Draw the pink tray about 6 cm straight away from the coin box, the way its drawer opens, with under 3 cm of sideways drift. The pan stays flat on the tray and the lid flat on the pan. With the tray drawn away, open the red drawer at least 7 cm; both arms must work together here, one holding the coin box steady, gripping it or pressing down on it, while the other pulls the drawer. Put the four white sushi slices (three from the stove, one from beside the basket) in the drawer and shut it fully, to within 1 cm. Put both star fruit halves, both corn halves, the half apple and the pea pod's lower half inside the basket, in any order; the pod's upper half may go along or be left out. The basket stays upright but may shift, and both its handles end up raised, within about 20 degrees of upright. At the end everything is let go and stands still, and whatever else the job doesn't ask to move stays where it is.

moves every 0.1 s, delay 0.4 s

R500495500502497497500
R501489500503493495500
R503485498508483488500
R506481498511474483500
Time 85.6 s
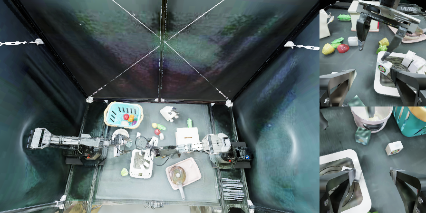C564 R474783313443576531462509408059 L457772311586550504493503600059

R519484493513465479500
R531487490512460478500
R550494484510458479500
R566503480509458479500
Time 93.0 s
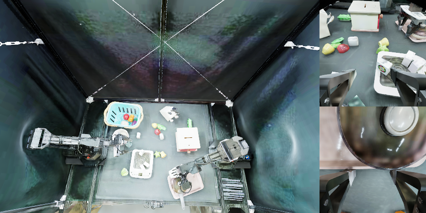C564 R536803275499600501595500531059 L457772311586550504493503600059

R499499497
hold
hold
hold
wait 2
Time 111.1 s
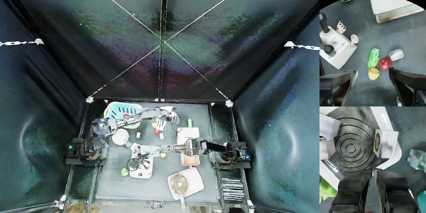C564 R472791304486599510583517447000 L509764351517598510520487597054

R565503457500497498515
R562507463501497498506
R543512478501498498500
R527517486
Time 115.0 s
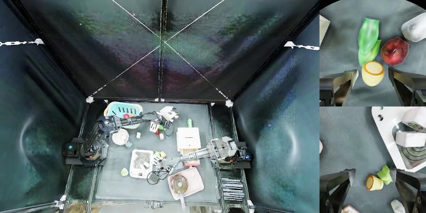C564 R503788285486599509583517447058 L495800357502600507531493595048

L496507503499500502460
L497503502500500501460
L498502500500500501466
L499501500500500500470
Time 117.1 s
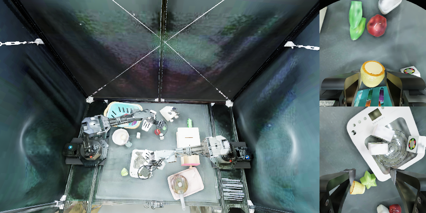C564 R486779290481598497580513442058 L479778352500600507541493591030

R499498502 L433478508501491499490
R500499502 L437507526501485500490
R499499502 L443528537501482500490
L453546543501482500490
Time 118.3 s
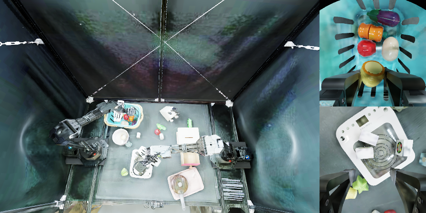C564 R483778290481598493580511441058 L429783372500599512509488599030

L499510499
L498506499499500501516
L499505499499500501516
L499504499499500501513
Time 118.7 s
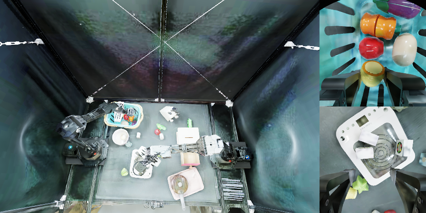C564 R483778290481598493580511441058 L428793375501599513510487599030

L500502499
hold
hold
hold
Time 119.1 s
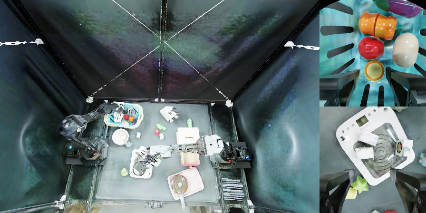C564 R483778290481598493580511441058 L428794375500599513511487599044

hold
hold
hold
hold
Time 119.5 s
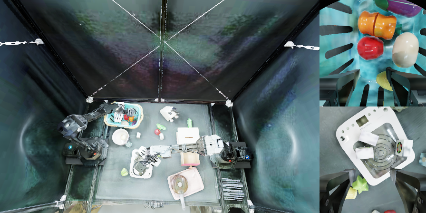C564 R483778290481598493580511441058 L428794375500599512511488599044

hold
hold
hold
R494496502499500501500
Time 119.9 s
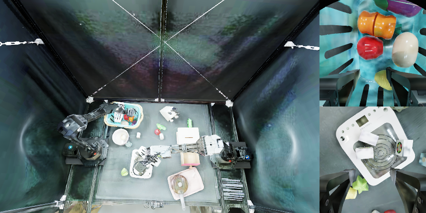C564 R483778290481598493580511441058 L428794375500599512511488599044

R487493503498501501500
R473491507494501502500
R463492510491501503500
R456508513489501503500
R453523514489502504500
R466537507492501503481
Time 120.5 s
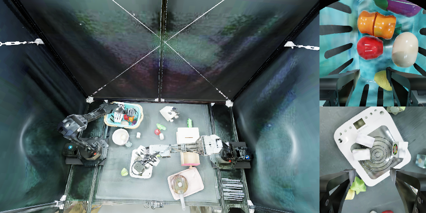C564 R478776291479597490580511441058 L428794374499599512511488599044

R479541501495500502481
R488532496497499501488
R494523495
R497512495499500500494
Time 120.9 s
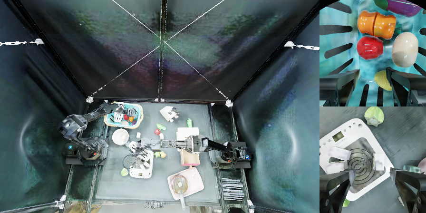C564 R463783296475595480578507438050 L428794374499599512511488599044

R498504497499500501495
R500502497
R500501497
R501501497
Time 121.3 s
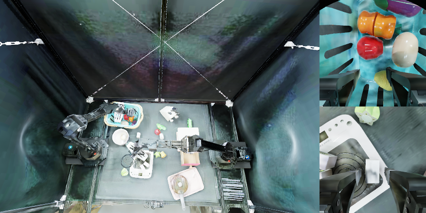C564 R460792296474594478579507439037 L428794374499599512511488599044

R501499497
R501499498500500500494
R501499498500500500494
R501500498
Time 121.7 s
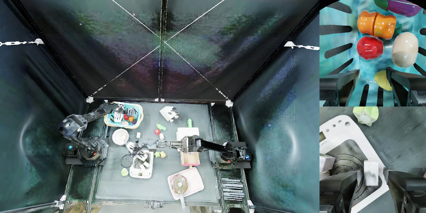C564 R460792296474594477579507439035 L428794374499599512511488599044

R500498499
R500498499
R500498499
R500498499500500500471
R499496499500500500471
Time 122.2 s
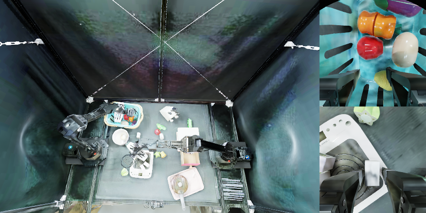C564 R460793296474594477579507439029 L428794374499599512511488599044

R499497499500500500480
R498497500500500501480
R498498499500500501480
R499498499
hold
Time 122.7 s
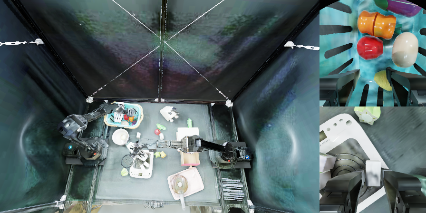C564 R461793295475594477579506439021 L428794374500599512511488599044

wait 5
R499498500
hold
hold
hold
hold
R502492500 L499493500
R504485500500502499490 L499486499
R520471498500512496490 L500466497
R535463496500521493490 L501448496501502500500
R552457492501531491490 L506435485502509500514
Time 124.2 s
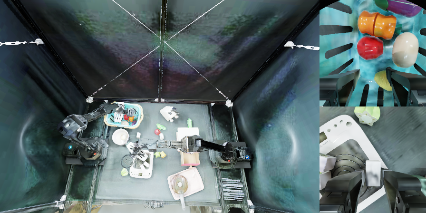C564 R460792295474594477579506439021 L428794375499599512511488599044

R564459490502537489490 L511431472502515501514
R572465491503541490490 L520443454503527502508
R576469493504544490490 L526455442504536503500
R579477496505547492490 L528470431505543504500
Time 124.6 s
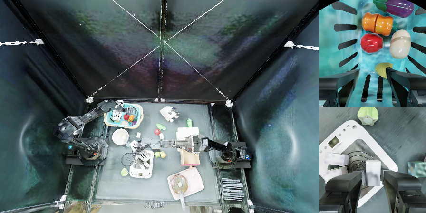C564 R470778294475595483561501420021 L427780373498599512513488598050

R581484500506548493490 L527480427505547505500
R584499505507550496490 L522490424505550505500
R585508508508552498490 L517497423506551506500
R583521513509552500490 L511504422507552505500
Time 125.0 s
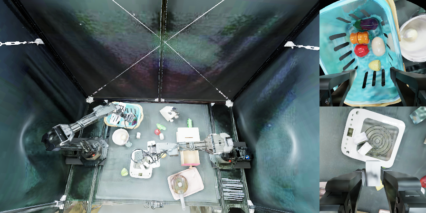C564 R495762290478598497506498400021 L437762355502599517551485585058

R582530516510551502490 L507510422507553505500
R578542521510550504490 L500517423508554504500
R575549523511548505490 L495521424509554503500
R559561529510540503490 L490527425509553503500
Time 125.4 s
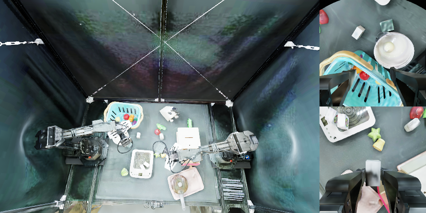C564 R524759291482597515440501420021 L444759327509597521592484537058

R545570532509533501490 L488530427509552502500
R527568531507522498490 L487537431509550501500
R516561529505513495490 L486543433509548501500
R511548524504507494490 L491549448508537501500
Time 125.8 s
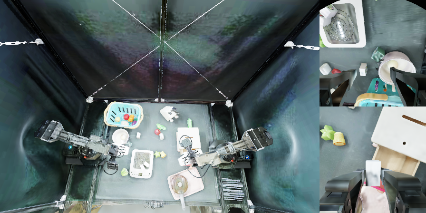C564 R549771297487594531404496472021 L444765300520596520594487470058

R510537519504504493490 L496553462507526501500
R510525513503501493490 L501543483505513501500
R511518510503500493490 L502533494503505501500
R512514509503500493490 L501520502
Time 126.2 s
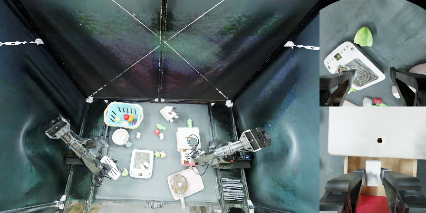C564 R553789305491593536400492494021 L440777275530594514562491422058

R511513508503500494490 L499511504
R512513508503500493490 L498506506
R512513508504500493490 L498505506
R509509506503500495490 L498505505
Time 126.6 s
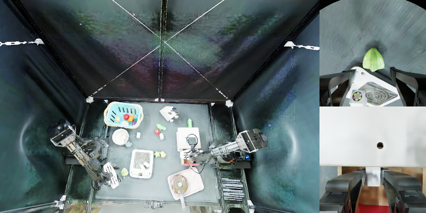C564 R552792306491593536400493495021 L441788270532594513553493415058

R505505503 L497505506
R503503502501500499514 L498503505
R501501501500500499510 L499502503
R501501501500500499507 L500501502
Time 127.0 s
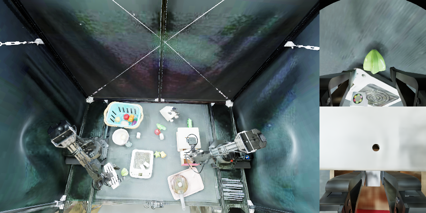C564 R555794307496592538400497495021 L441789270532594513553494415058

R500499500
hold
hold
hold
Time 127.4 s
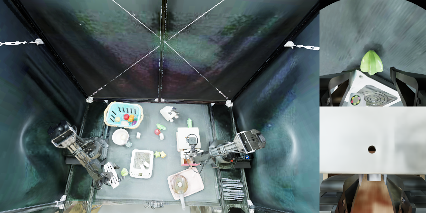C564 R555795308497592539400499495030 L441790271531594514553495415058

hold
L504504501500501504500
L507508503499502508500
L512517504497501512500
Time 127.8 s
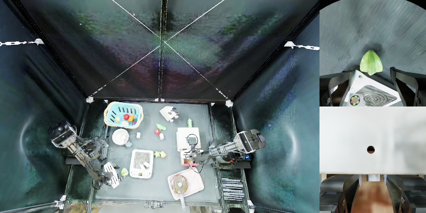C564 R556795308497592539400499495030 L441790271531594514553495415058

L515524503496501514500
L512523500496500509500
L506519498497499505500
L501512499
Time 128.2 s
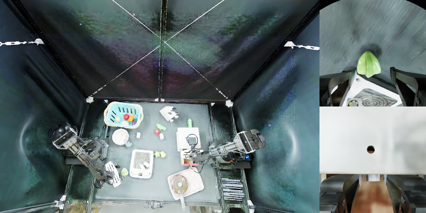C564 R556795308497592539400499495030 L442794273522596514551501414058

L501504498
hold
hold
hold
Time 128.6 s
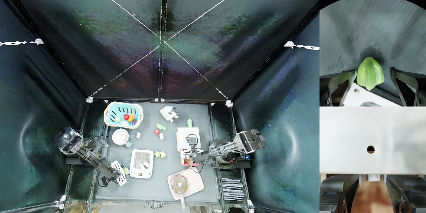C564 R556795308497592539400499495030 L445801273514598511551502414058

L500500499500501500460
L501499499500501499460
L500499499500501499460
L500500499500501499460
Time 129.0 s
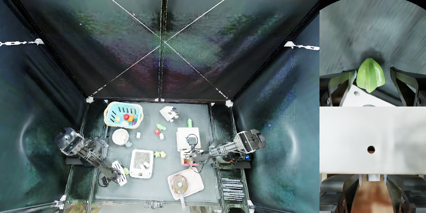C564 R555795308497592538400499495030 L445801273513599511551502414058

L499500499500500500460
L499500500500500500460
hold
hold
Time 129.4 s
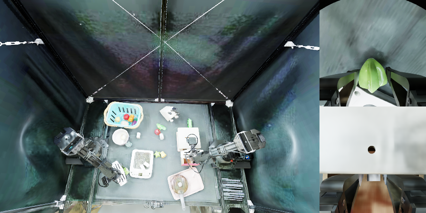C564 R555795308497592538400499495030 L445801273514598510551502414042

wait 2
R500494497500499500500 L498492500500497501490
R500487494500497500500 L497485501500494501490
R497468487502494502508 L493471514499481502490
R494453481503490503508 L490460526498469503490
R475445483505491504505 L485453543498461503490
R457444490506494504500 L483450555498458502490
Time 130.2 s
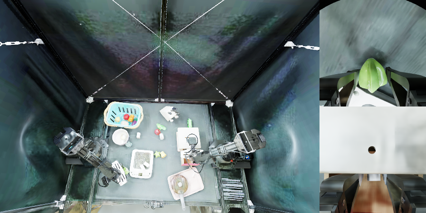C564 R555793308497592539400499494030 L444800274512599512554504416042

R443451500506498504500 L482452561499456502490
R435457505505501503500 L481454565499455502490
R430465513505503503500 L482456567499452501490
R428471516504503503500 L483458569499449501490
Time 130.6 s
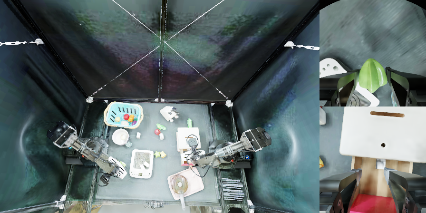C564 R547775303489590543401495484037 L438785287503599515583506445042

R426480519504503503500 L486463571499446501490
R426487522504504504500 L488467573499444501490
R426498526505504504500 L492474575499445501490
R427506529506504504500 L494479578499447501490
